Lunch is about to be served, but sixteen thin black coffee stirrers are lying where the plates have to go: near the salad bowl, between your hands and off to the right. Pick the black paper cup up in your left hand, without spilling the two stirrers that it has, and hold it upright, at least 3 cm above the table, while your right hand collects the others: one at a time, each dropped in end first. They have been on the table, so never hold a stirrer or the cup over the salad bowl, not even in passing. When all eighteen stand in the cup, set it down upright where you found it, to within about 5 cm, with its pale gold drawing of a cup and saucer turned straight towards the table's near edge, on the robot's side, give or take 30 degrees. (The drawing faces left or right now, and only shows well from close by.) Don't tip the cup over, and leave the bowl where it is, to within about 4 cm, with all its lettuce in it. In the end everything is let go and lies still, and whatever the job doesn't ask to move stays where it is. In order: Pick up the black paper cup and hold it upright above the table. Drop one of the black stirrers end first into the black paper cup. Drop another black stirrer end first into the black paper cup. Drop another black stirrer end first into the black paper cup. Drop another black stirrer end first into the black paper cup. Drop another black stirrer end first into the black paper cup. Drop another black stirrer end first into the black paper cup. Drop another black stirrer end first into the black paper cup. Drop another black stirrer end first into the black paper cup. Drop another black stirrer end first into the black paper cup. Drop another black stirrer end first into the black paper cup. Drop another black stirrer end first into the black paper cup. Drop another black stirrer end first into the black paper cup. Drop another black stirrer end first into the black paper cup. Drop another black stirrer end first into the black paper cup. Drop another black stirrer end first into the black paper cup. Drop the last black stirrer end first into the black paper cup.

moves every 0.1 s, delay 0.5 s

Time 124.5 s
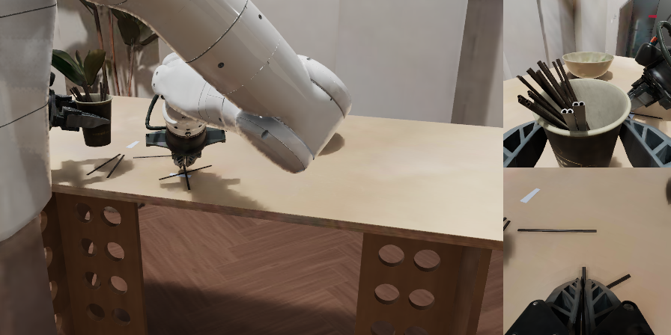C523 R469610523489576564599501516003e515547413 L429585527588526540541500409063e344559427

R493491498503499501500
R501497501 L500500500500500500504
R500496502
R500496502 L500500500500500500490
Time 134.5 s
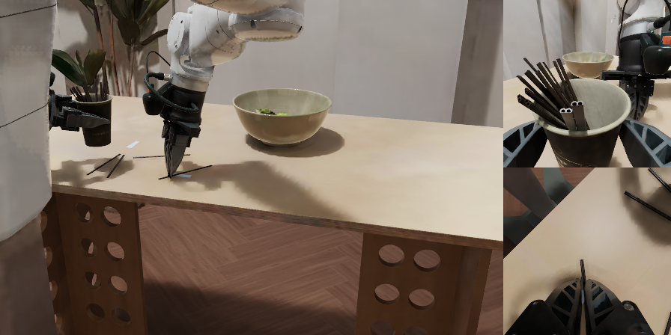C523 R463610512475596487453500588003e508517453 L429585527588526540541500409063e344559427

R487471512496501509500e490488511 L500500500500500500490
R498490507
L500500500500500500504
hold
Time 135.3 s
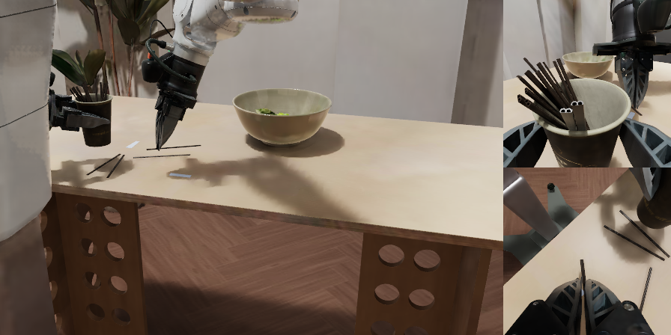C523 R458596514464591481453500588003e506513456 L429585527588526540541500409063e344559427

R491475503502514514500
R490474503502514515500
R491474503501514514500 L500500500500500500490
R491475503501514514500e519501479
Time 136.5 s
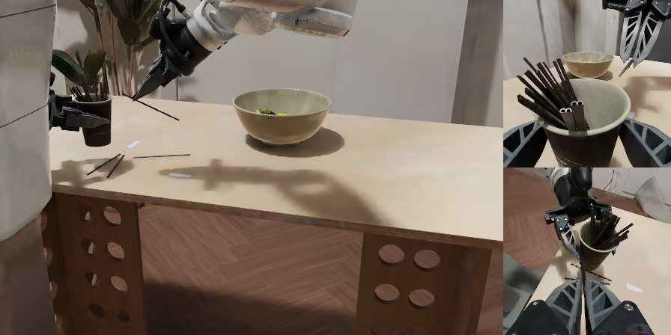C523 R446571520425564513503484599003e524515438 L429585527588526540541500409063e344559427

R487479502501513514500 L500500500500500500490
R486480503501513514500
R485479503501514514500e498519484 L500500500500500500504
R483480502501514514500e495521486
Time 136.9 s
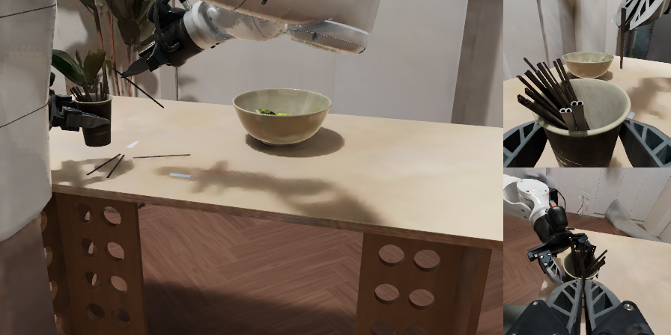C523 R441560522417547531527484595003e528518430 L429585527588526540541500409063e344559427

R481481502501513515500
R479483503501512515500 L500500500500500500490
R478482504501513515500
R477489502501513515500 L500500500500500500504
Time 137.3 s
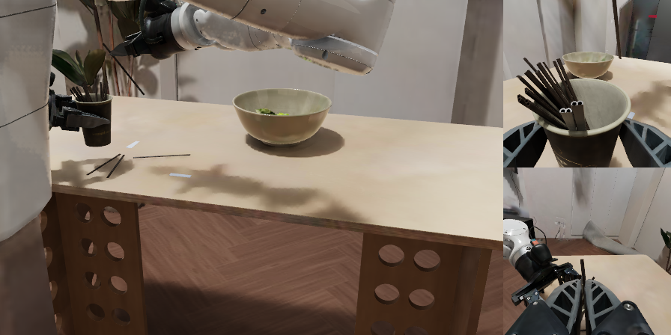C523 R436550525418529549548489587003e529522423 L429585527588526540541500409063e344559427

R477496501501512516500
R484516497500508511500
R490531493499503506500 L500500500500500500490
R497525496498502502500
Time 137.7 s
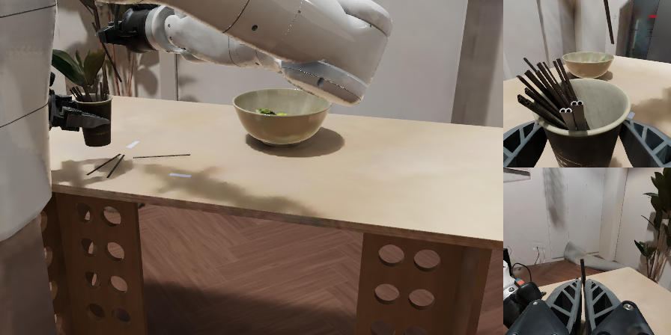C523 R430542528426512566567499574003e526530419 L429585527588526540541500409063e344559427

R499522496 L500500500500500500504
R500520496
R500524496
R500515497
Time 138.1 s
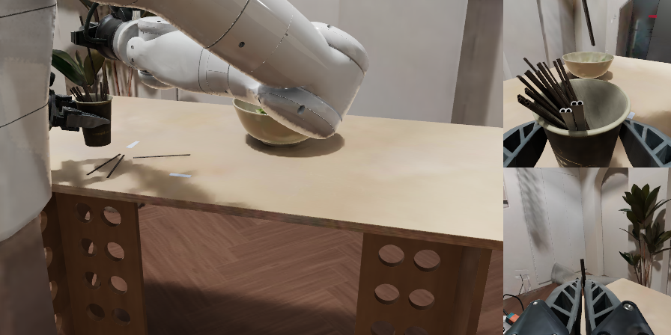C523 R424542528436498577576509564003e521539418 L429585527588526540541500409063e344559427

R500512497 L500500500500500500490
R500511498e496506495
R500512498e495506495 L500500500500500500504
R500509498
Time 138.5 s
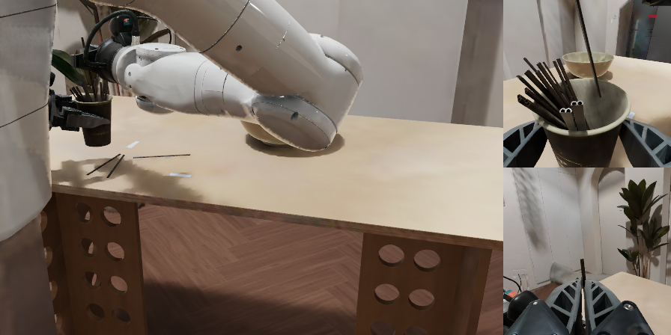C523 R424551527437498578577510563003e519542416 L429585527588526540541500409063e344559427

R500507498
R500506499 L500500500500500500490
R499501499500499500513
R499495499500499500513 L500500500500500500504
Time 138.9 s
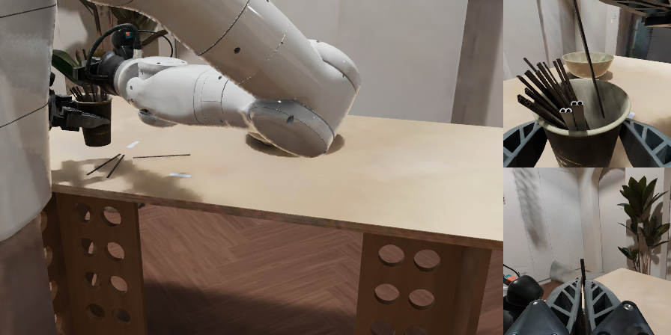C523 R424556526437499578577510563003e518543415 L429585527588526540541500409063e344559427

R499495499500500500508
R501497500
L500500500500500500490
L500500500500500500504
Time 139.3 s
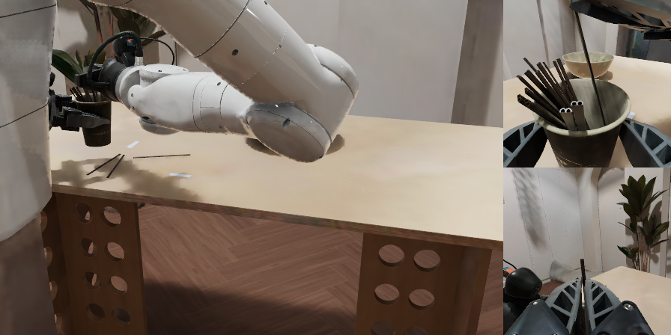C523 R425559526437499578577511563005e518544414 L429585527588526540541500409063e344559427

hold
L500500500500500500490
R508493509494505498500
R515486516488509495500 L500500500500500500504
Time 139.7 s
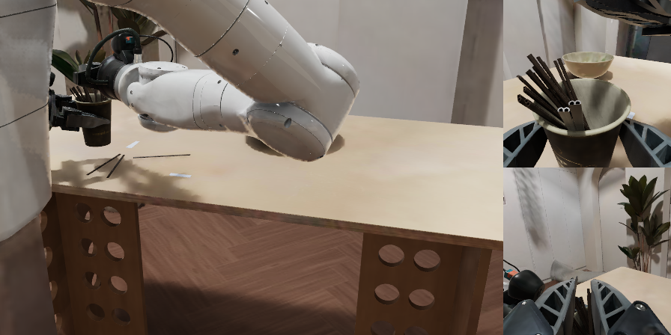C523 R424558526437499578577511563015e518544414 L429585527588526540541500409063e344559427

R514482516488510494500 L492500510500498500500
R512489514488511493500 L484500520500496500500
R506501510487511494500 L479499526500495500490
R502507507487510495500 L479499526500496500490
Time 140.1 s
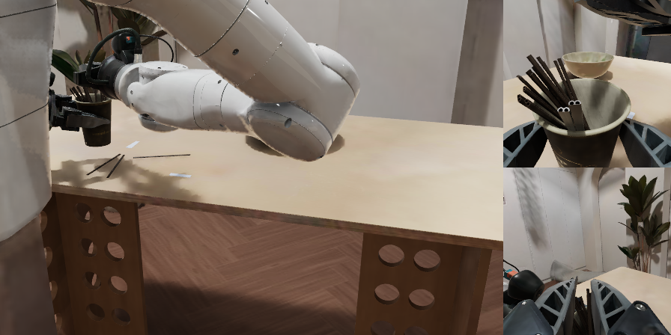C523 R425558526438501579578512561015e518544414 L429585527588526540541500409063e344559427

R500516504487510495500 L479499526500496500504
R499519504487511494500 L479499527501495500500
R497525502486511494500 L480499526501495500500
R496526502486510495500 L480499526500495500490
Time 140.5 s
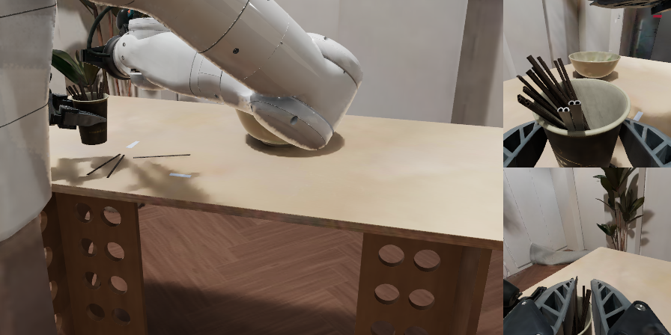C523 R432557532453524585588514545015e518542418 L425585531587526543544500410063e344559429

R496528502486510495500e463518514 L480498526500495500490
R496529502486511495500e460517514 L479498526500496500504
R493532499486511496500 L479499526500496500500
R494533500487510496500 L479498527501495500500
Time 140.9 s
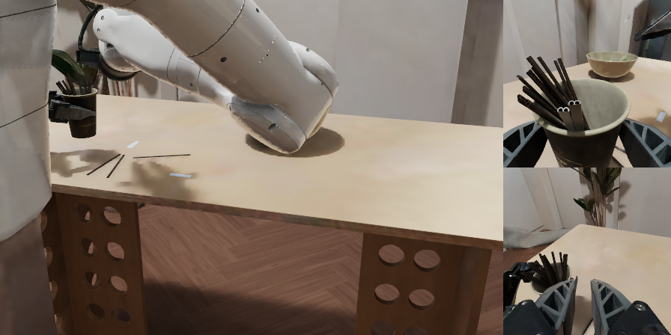C523 R434565534471545584596512526015e511546424 L417585541584526548550500413063e344559434

R495534500489508497500 L488498516501497500490
R496534500491506497500 L495498506
R497533500494504498500 L499499501500500500504
R496528499496502499500
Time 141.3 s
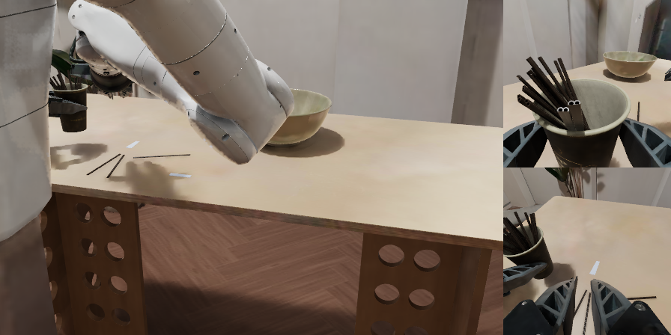C523 R436578534490564576599507508015e498551430 L410585551581526553555500416063e344559439

R497523499497501499500
R497513499 L500500500500500500490
R497511499
R497511500 L500500500500500500504
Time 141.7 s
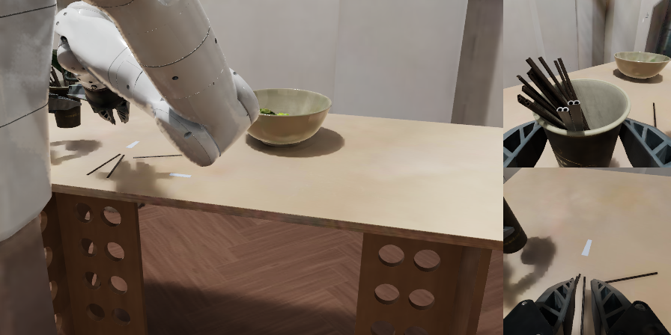C523 R435591535501574567600502496015e488554434 L406585556579526556558500418063e344558442

R498512499
R499510499499501500500
R499509499 L500500500500500500490
R498508500
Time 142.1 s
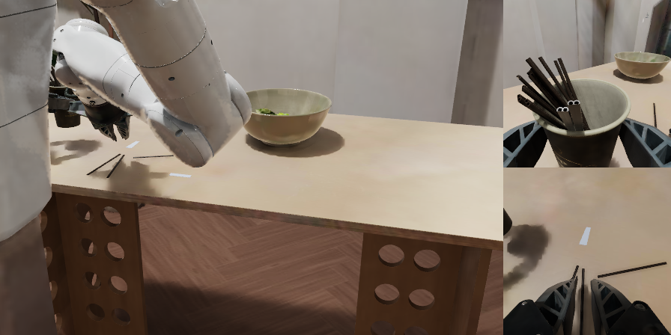C523 R435599534504576565600500494015e486554434 L406585557579526556558500418063e344558442

R497508500 L500500500500500500504
R497508499
R497505499
R497502499 L500500500500500500490
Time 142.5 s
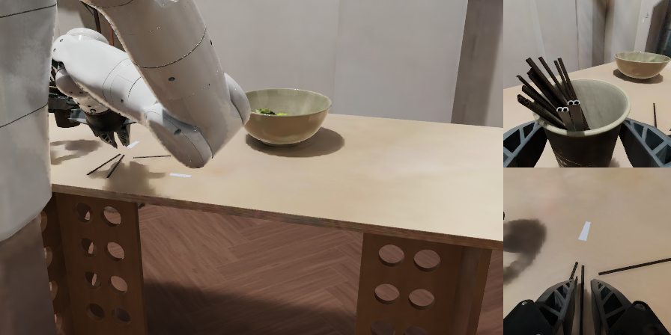C523 R435603534504577564600500493015e485554434 L406585557579526556558500418063e344558442

R497500500
R497500500 L500500500500500500504
R498500500
hold
